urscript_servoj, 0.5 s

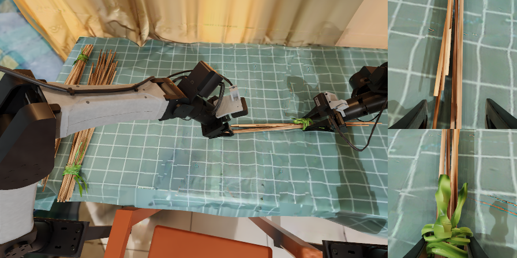R joints -5 127 81 -59 -48 -109, 351 -304 18, -11 76 -64, 99 14 -1, 29. L joints -48 131 95 -18 24 22, 322 -64 41, 5 -67 -74, -98 -17 8, 49. Camera 54 3 557, 44 6 -90, 7 -100 -3
servoj([-0.0823, 2.2129, 1.4056, -1.0241, -0.8406, -1.9048]) # right
rq_move(180) # right
servoj([-0.8458, 2.2878, 1.6593, -0.3130, 0.4171, 0.3881]) # left
rq_move(127) # left

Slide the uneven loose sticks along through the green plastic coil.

rq_move(208) # right
servoj([-0.8459, 2.2804, 1.7025, -0.2374, 0.4342, 0.4031]) # left
rq_move(125) # left
